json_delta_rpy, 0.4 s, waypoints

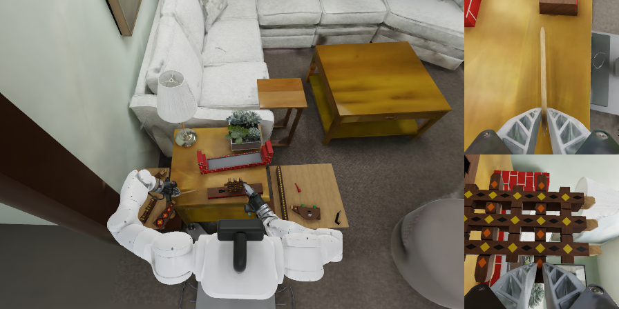R 427 -57 128, 84 54 2, -3 0 100, 12. L 412 335 40, 9 -49 -87, -98 -19 1, 5. Camera -98 8 1389, 50 1 -87, 0 -100 -1

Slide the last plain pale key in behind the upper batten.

{"right": {"rotation": {"roll": -0.1, "pitch": 0.1, "yaw": 0.0}, "grip": 0.00}, "left": {"position": {"x": 7.3, "y": -134.9, "z": 90.9}, "rotation": {"roll": -0.2, "pitch": -0.7, "yaw": -5.9}, "grip": 0.00}}
